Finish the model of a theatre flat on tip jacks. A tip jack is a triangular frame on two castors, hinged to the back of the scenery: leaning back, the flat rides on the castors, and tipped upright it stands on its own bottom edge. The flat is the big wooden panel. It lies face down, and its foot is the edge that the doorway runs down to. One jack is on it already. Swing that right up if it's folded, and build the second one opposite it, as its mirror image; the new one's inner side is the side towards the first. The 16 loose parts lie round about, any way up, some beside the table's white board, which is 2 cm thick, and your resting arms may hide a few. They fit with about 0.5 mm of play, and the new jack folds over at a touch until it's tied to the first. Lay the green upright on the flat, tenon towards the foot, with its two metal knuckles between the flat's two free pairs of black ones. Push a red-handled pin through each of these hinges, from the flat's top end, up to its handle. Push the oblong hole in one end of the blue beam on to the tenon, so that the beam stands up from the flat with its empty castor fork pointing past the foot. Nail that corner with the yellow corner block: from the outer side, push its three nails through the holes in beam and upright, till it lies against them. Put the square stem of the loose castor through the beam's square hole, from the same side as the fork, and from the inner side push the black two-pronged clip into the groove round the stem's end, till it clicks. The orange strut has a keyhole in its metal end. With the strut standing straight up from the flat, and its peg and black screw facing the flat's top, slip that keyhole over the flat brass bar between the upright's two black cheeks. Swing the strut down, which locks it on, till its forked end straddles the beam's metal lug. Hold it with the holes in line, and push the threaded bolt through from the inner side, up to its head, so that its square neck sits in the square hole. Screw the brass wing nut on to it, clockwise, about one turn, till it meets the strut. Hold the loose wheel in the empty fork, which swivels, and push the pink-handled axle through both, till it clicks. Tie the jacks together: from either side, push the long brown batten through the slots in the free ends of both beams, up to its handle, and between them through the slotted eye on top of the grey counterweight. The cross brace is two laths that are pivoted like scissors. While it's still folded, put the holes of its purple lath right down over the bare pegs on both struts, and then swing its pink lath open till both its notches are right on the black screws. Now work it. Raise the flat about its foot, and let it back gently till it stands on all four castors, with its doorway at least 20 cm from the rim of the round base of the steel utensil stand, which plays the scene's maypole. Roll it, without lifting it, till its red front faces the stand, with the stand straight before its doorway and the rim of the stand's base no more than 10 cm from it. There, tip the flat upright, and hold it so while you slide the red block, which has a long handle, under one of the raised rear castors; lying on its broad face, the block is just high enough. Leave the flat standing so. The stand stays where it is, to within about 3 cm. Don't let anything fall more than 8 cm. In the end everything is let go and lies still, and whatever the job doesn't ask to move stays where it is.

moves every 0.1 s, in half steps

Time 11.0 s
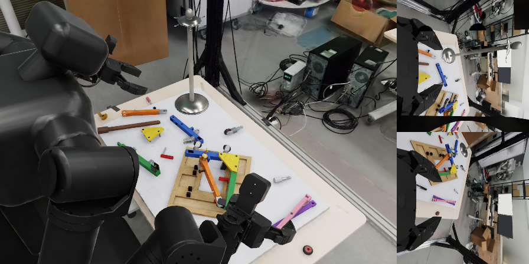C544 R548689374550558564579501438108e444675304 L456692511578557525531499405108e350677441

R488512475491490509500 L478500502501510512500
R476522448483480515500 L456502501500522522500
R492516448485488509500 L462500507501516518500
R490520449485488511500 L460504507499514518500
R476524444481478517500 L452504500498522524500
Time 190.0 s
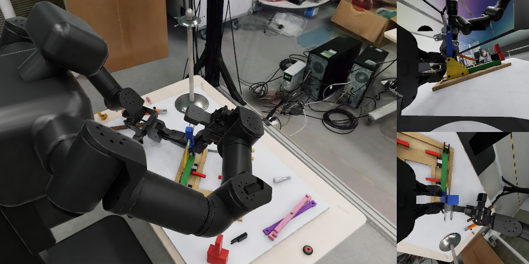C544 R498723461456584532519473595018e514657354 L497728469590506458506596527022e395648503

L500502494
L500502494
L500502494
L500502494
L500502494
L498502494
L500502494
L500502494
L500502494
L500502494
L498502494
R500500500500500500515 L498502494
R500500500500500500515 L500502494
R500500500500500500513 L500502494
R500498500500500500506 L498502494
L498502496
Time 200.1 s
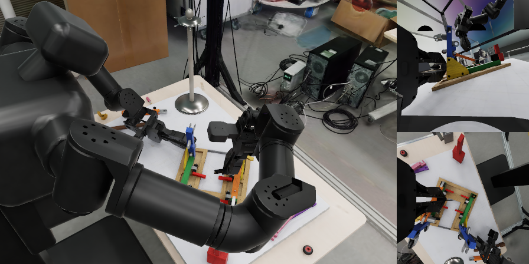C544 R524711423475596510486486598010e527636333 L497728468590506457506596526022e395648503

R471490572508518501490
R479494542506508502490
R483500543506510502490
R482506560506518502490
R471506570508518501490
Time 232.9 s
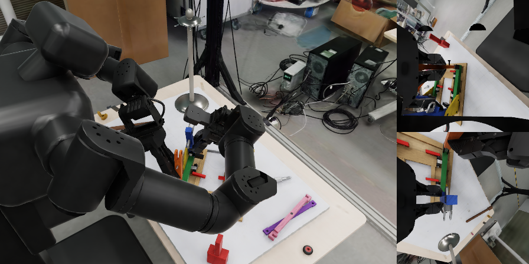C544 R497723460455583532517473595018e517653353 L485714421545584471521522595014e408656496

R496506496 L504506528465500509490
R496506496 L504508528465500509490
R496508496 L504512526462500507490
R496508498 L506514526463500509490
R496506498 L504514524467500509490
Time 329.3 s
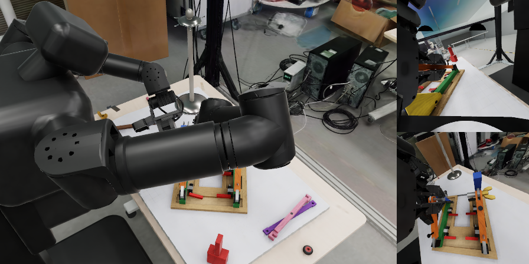C544 R503709450487583555483552417018e530599352 L488723434532545416512586550014e403655498

R496492500484500503490
R496490506490500503490
R497496508504500500490
R497502508516500497490
R496504504512500499490
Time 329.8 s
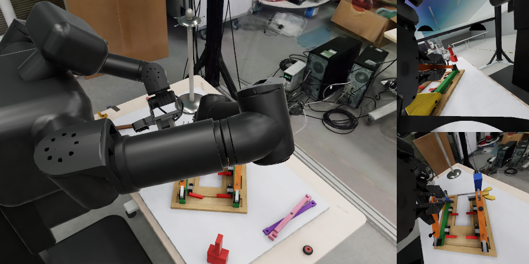C544 R502709450487583555482552417018e530599353 L488723434532545417512586550014e403655498

R496502502
L500500496
L500500496
L500500496
L500500496
L500500496
L500500496
L500500496
L500500496
L500500496
L500500496
L500500496
R502502500 L500500496
R508502499 L500500496
R506502500 L500500496
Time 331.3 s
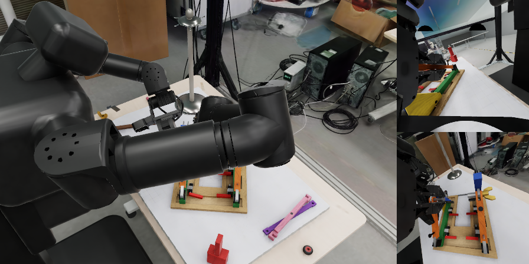C544 R502709450486582555482553417018e530599352 L488723434532545417512586550014e403655498

R506502500 L500500496
R506502500 L500500496
R506502500 L500500496
R506502500 L500500496
R506502500 L500500496
R506502500 L500500496
R506500500 L500500496
R504500500 L500500496
R504500500 L500500496
R504500500 L500500496
R504500500 L500500496
R504500500 L500500496
R504500500 L500500496
R504500500 L500500496498502500515
L500500496498502500515
L500498496500500500512
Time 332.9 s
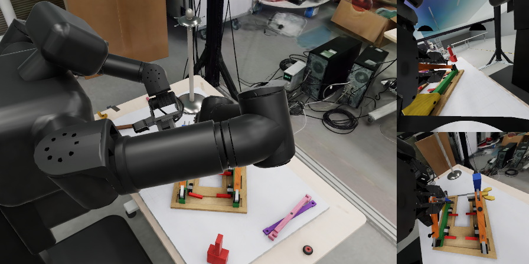C544 R503708450487582556482553417018e530599352 L488724433532544416512586550025e403655498

L500496500500500500505
L500494500
L500496500
hold
L490482525
L480468552
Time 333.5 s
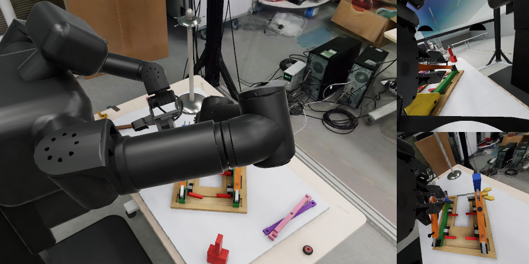C544 R503708450487582556482553417018e530599352 L487722434531544416512586549027e403654498

L479464568
L489474539
L487476539496496500517
L478468550492494503517
L480472558494492504513
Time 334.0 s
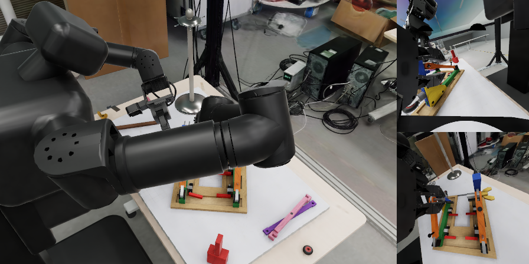C544 R503709450487582555482553417018e530599352 L481716449533542416509587548041e396649503

L491482535486486507505
L493492519477478512500
L491504515475474514500
L491506515475474514500
L491506515475476514500
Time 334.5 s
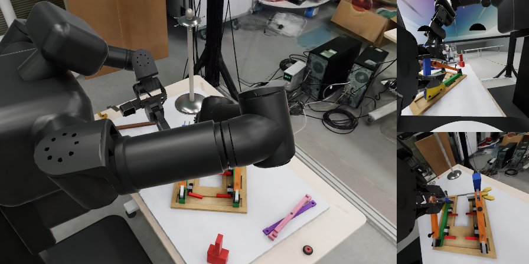C544 R503709450487582555482553417018e530599352 L480714453545531416494595531043e392649503

L491506515475476514500
L491504513473474514500
L491506513473474514500
L489506511475474514500
L491506511475474514500
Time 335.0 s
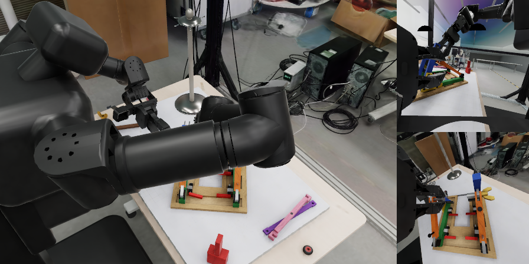C544 R503709450487582555482553417018e530599352 L478715456561517423478598505043e386652501

L489506509475476514500
L491506509475476514500
L489506509475476514500
L486506507475476514500
L486504507475476516500
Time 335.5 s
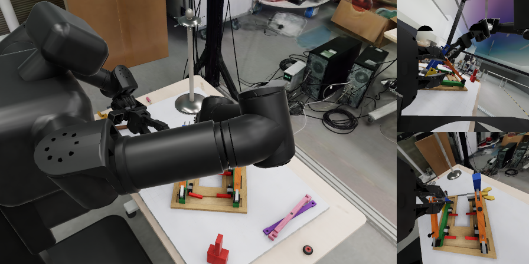C544 R503709450487582555482553417018e530599352 L477716458577509437468591474043e378654498

L488502503473476514500
L490502501473476512500e463508485
L488502499473476514500
L490498505475476514500
L490498503475476512500
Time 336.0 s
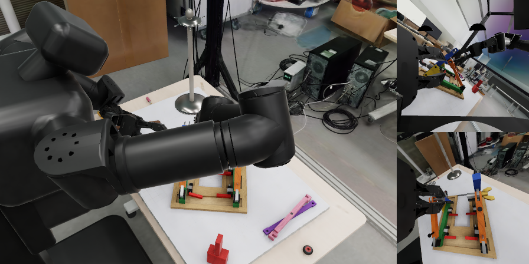C544 R503709450487582555482553417018e530599352 L475717460588506453467579449043e370655496

L492498499473476512500
L490498499473478514500
L492496501475478514500
L492496501475476512500
L494494496473476512500
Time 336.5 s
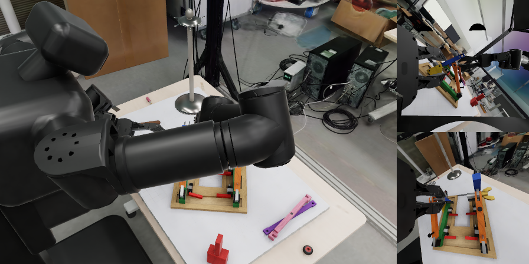C544 R503709450487582555482553417018e530599352 L474717461596509474474559423043e362652494

L494494498473476512500
L494492500473476512500
L494494500473476512500
L496492498473476512500
L498492498473476512500
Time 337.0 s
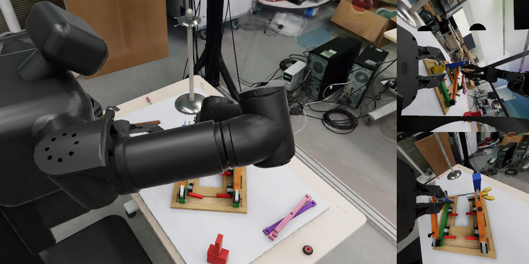C544 R503709450487582555482553417018e530599352 L473717463598516492486538409043e358649494

L528498498479482508500
L556504500484486505500
L548498502492492501500
L544494503e507524487
L544502505e509526485
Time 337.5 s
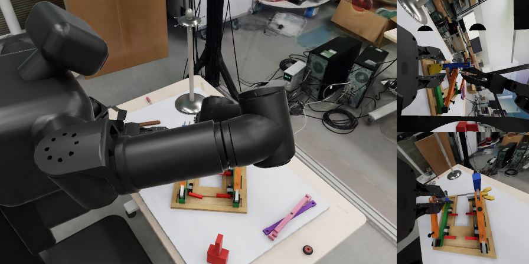C544 R503709450487582555482553417018e530599352 L483718461598521499494527404043e360655491

L541500509
L533502508
L529498508
L525498506
L521496508
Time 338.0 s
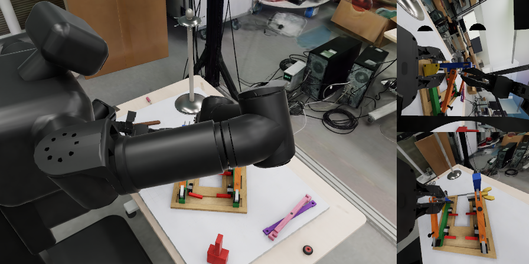C544 R503709450487582555482553417018e530599352 L489720462598521500494526404043e363659489

L519496507
L517496507
L517496507
L517496507
L513496507
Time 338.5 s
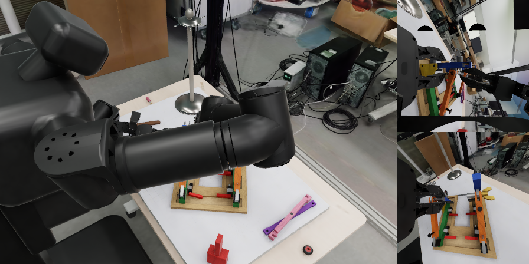C544 R503709450487582555482553417018e530599352 L492721462598521500494527404043e365661489

L509494507500498500460
L507494508500498500460
L504490506500500498466
L502494500500502498481
L502494500500500498481
